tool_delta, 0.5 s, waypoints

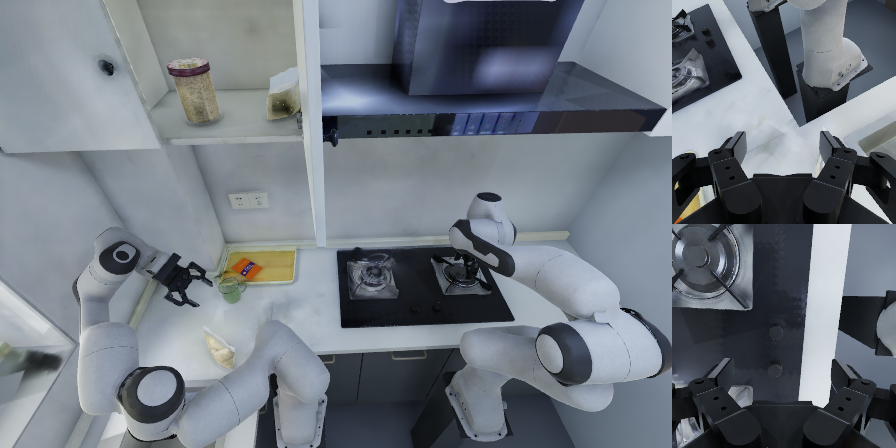R 466 898 732, 1 100 -2, 9 -2 -100, 85. L -439 861 592, 69 71 -13, -38 20 -90, 66. Camera 1193, 0 68 73, 100 0 0

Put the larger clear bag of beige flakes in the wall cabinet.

L400561594466519500501
